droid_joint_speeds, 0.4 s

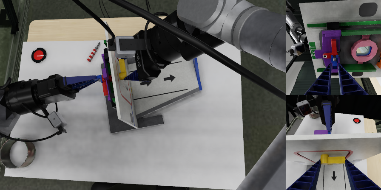R joints -80 -57 98 -80 26 -45 -12, 366 -63 209, -15 74 -65, 98 20 -1, 55. L joints -14 21 -13 -64 125 72 -60, 337 22 204, 20 -98 2, 3 -2 -100, 17. Camera 155 -203 856, 21 13 -97, 3 -99 -13

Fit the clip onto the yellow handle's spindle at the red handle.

[0.00, 0.00, 0.00, 0.00, 0.00, 0.00, 0.00, 0.87, 0.00, 0.00, 0.00, 0.00, 0.00, -0.01, 0.00, 0.87]
